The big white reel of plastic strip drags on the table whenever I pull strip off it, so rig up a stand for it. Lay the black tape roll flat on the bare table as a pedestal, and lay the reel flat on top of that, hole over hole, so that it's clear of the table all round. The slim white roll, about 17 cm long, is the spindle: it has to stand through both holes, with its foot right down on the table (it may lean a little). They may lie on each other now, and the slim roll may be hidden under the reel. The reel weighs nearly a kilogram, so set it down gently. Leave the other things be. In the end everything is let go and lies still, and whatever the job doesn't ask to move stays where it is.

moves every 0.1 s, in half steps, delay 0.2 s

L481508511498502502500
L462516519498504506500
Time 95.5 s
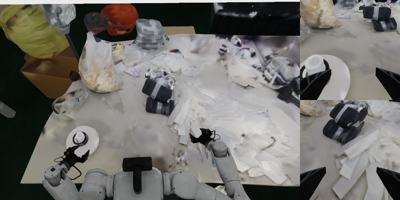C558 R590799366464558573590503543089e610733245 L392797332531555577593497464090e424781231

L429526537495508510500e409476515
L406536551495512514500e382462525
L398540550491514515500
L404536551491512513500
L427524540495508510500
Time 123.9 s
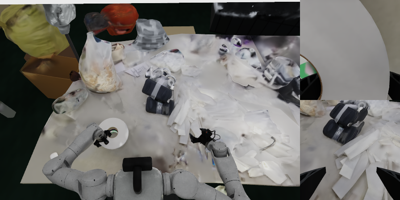C558 R590799366464558573590503543089e610733245 L416838357504600504433506426089e378748287

L496446504
L496446502
L494448500
L469458482508502505500
L447468464511504509500
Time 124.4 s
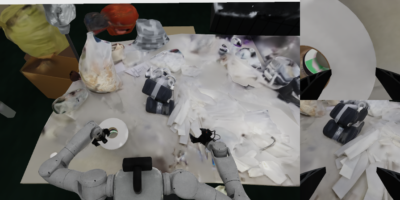C558 R590799366464558573590503543089e610733245 L415826356504600503433505426089e375741283

L413480431513504515500
L394484416515506519500
L381494401512506521500
L381502399512506521500
L382508397512506523500
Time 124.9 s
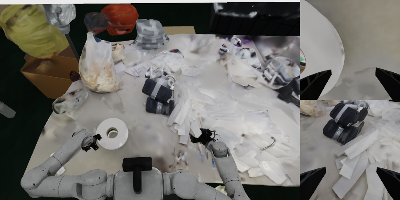C558 R590799366464558573590503543089e610733245 L395821342494598518428508431089e371721267

L384510397512506521500
L388516397513504519500
L385518399512504521500
L389526399513504519500e515456507
L389530401513504519500e505478518
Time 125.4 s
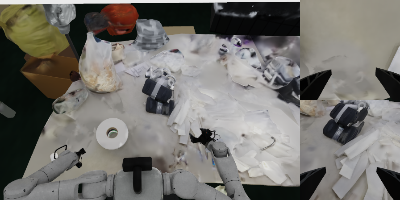C558 R590799366464558573590503543089e610733245 L367824320478592534423505436089e375699255

L397538400509506519500
L407542409509506517500
L435534433505504510500
L456526452504502506500
L481512483
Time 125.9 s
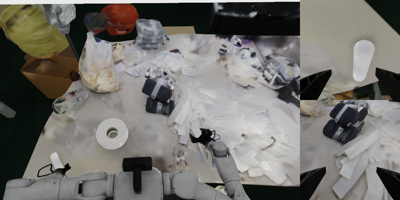C558 R590799366464558573590503543089e610733245 L343831299466583544420500440089e375697257

L495508492
hold
hold
hold
hold
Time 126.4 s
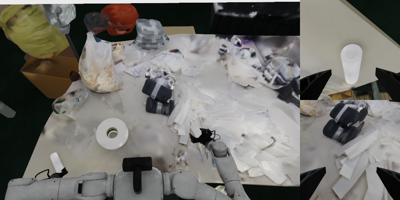C558 R590799366464558573590503543089e610733245 L340833297466582546420500440089e373702258

L497522510
L493544517
L492554523
L490552527502500502500
L486548529
L486544529
L484538527
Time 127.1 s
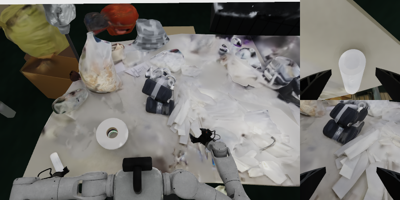C558 R590799366464558573590503543089e610733245 L337845302465581546420499440089e371712260

L488536525
L495522516500500498460
L499508508500500498460
L498498504502500500460
L500498504502500500460
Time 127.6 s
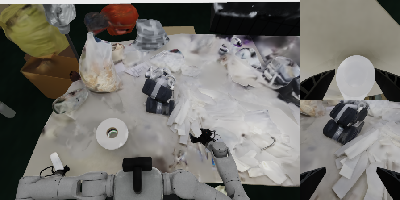C558 R590799366464558573590503543089e610733245 L335852306465582546420499440058e370720262

L500498502500500500460
L498500500500500500460
L498498502500500500460
hold
hold
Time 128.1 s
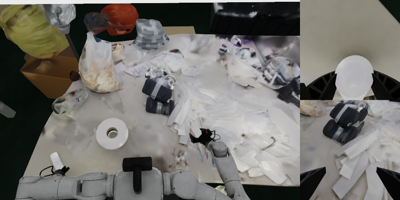C558 R590799366464558573590503543089e610733245 L335851306465582546420500440052e370718262

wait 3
L502476500498496494490
L502454500497492488490
L505424510497486482490
L517410519496484478490
L545402546496480472490
L565400561494476467490
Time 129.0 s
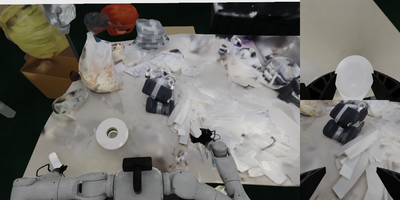C558 R590799366464558573590503543089e610733245 L338840306474588539426508433052e372708259

L582402575497476464490
L582406575497476464490e521450490
L586414575495476461490e514468497
L591422571491476461490
L594430576493474459490
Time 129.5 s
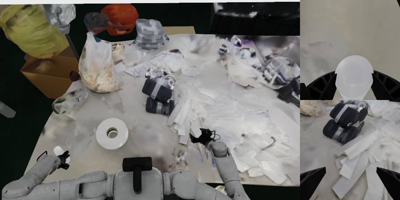C558 R590799366464558573590503543089e610733245 L358817321497596529450524417052e377694254

L600432582493474457490
L602438580493474455490
L602440582493472455490
L602446582491472455490
L606446582491472455490
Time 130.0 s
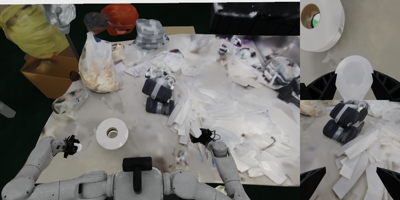C558 R590799366464558573590503543089e610733245 L383801339527593523484528405052e375699257

L608452583492472453490e481566537
L610456583494472451490
L610470579492470451490
L614474577490470449490
L612480577492472451490
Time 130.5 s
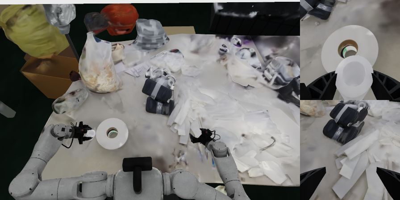C558 R590799366464558573590503543089e610733245 L410789360556578528521519404052e371715265

L606486576491474455490
L580492556495482465490
L559492541498488474490
L527496520499492488490
L512498507
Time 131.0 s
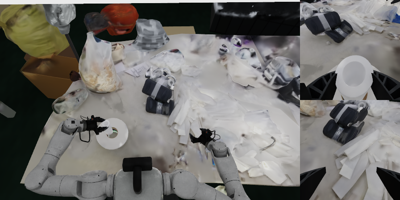C558 R590799366464558573590503543089e610733245 L431786375573559536544501410052e371734273

hold
hold
hold
L496518502
L492534503
L492554501
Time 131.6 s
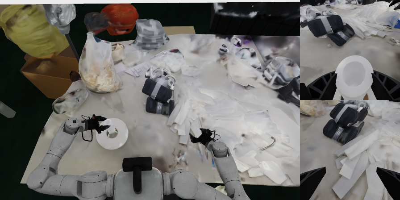C558 R590799366464558573590503543089e610733245 L432786376573557537545501411052e372737274

L496562498
L500568498
L500570498
L502570498
L502568498
